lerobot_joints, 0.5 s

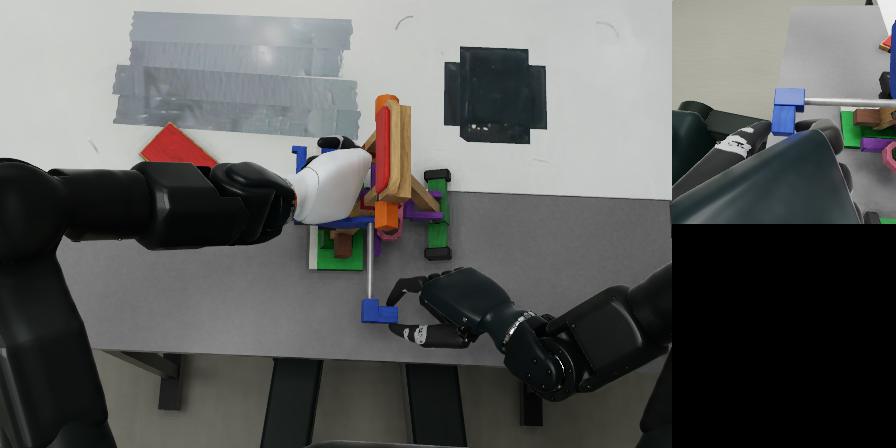R joints -93 -41 131 -44 58 14 -60, 293 -35 125, -13 81 -57, 99 10 -7, 19, tips -12 75 196, -5 113 194, -15 81 136, -37 91 130, -58 103 126. L joints -106 37 -117 -12 40 -2 -11, 454 62 144, 28 22 -93, 5 -98 -21, 39, tips 17 52 190, 26 143 188, 33 95 136, 54 101 128, 77 112 122. Camera 129 26 1140, 26 1 -96, 3 -100 0
{"right_j1.pos": -93.2, "right_j2.pos": -41.3, "right_j3.pos": 130.8, "right_j4.pos": -44.1, "right_j5.pos": 58.0, "right_j6.pos": 13.9, "right_j7.pos": -60.1, "right_grip.pos": 20, "right_thumb_x.pos": -12.0, "right_thumb_y.pos": 75.1, "right_thumb_z.pos": 195.8, "right_index_x.pos": -5.3, "right_index_y.pos": 113.1, "right_index_z.pos": 194.2, "right_middle_x.pos": -15.0, "right_middle_y.pos": 80.9, "right_middle_z.pos": 136.0, "right_ring_x.pos": -36.7, "right_ring_y.pos": 90.7, "right_ring_z.pos": 129.6, "right_little_x.pos": -57.8, "right_little_y.pos": 103.0, "right_little_z.pos": 125.8, "left_j1.pos": -105.6, "left_j2.pos": 37.5, "left_j3.pos": -117.2, "left_j4.pos": -12.1, "left_j5.pos": 39.8, "left_j6.pos": -2.0, "left_j7.pos": -10.6, "left_grip.pos": 40, "left_thumb_x.pos": 16.5, "left_thumb_y.pos": 51.8, "left_thumb_z.pos": 189.9, "left_index_x.pos": 26.1, "left_index_y.pos": 143.1, "left_index_z.pos": 187.9, "left_middle_x.pos": 32.6, "left_middle_y.pos": 94.6, "left_middle_z.pos": 135.6, "left_ring_x.pos": 54.4, "left_ring_y.pos": 101.1, "left_ring_z.pos": 127.6, "left_little_x.pos": 76.6, "left_little_y.pos": 111.8, "left_little_z.pos": 121.9}

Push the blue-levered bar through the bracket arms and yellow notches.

{"right_j1.pos": -94.3, "right_j2.pos": -42.3, "right_j3.pos": 130.4, "right_j4.pos": -39.4, "right_j5.pos": 57.3, "right_j6.pos": 10.7, "right_j7.pos": -54.5, "right_grip.pos": 0, "right_thumb_x.pos": -12.0, "right_thumb_y.pos": 75.0, "right_thumb_z.pos": 195.8, "right_index_x.pos": -5.3, "right_index_y.pos": 113.1, "right_index_z.pos": 194.2, "right_middle_x.pos": -15.0, "right_middle_y.pos": 80.9, "right_middle_z.pos": 136.0, "right_ring_x.pos": -36.7, "right_ring_y.pos": 90.7, "right_ring_z.pos": 129.6, "right_little_x.pos": -57.8, "right_little_y.pos": 103.0, "right_little_z.pos": 125.7, "left_j1.pos": -105.5, "left_j2.pos": 37.5, "left_j3.pos": -117.2, "left_j4.pos": -12.1, "left_j5.pos": 39.9, "left_j6.pos": -2.1, "left_j7.pos": -10.6, "left_grip.pos": 0, "left_thumb_x.pos": 16.5, "left_thumb_y.pos": 51.7, "left_thumb_z.pos": 189.8, "left_index_x.pos": 26.2, "left_index_y.pos": 143.0, "left_index_z.pos": 187.9, "left_middle_x.pos": 32.6, "left_middle_y.pos": 94.6, "left_middle_z.pos": 135.6, "left_ring_x.pos": 54.4, "left_ring_y.pos": 101.1, "left_ring_z.pos": 127.6, "left_little_x.pos": 76.6, "left_little_y.pos": 111.8, "left_little_z.pos": 121.9}
